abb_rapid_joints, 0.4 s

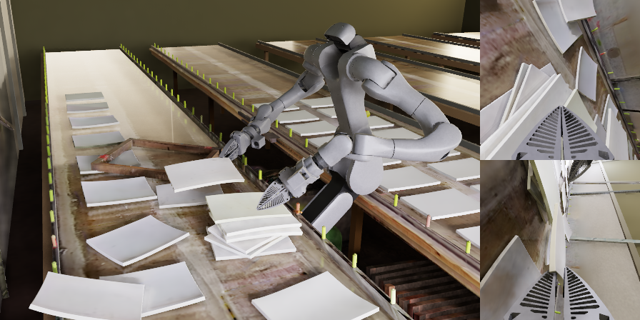R joints -125 -51 18 -114 -56 28 -19, 397 -197 160, 75 64 -18, 14 11 98, 13. L joints 118 41 -30 -138 -130 22 44, 416 262 146, 68 -31 -67, 48 -51 72, 0. Camera 998 1694 875, -32 -88 -34, -94 34 0
T_ROB_R: MoveAbsJ [-124.8,-51.2,17.8,-113.9,-55.9,28.1,-19.4], vmax, fine, tool0;
T_ROB_R: g_MoveTo 13.1;
T_ROB_L: MoveAbsJ [117.6,41.2,-30.4,-138.1,-129.7,22.1,44.4], vmax, fine, tool0;
T_ROB_L: g_MoveTo 0.0;

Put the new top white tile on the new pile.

T_ROB_R: MoveAbsJ [-118.3,-54.6,16.1,-98.0,-54.7,33.2,-25.3], vmax, fine, tool0;
T_ROB_R: g_MoveTo 0.0;
T_ROB_L: MoveAbsJ [118.5,42.5,-30.5,-138.1,-130.0,21.2,43.7], vmax, fine, tool0;
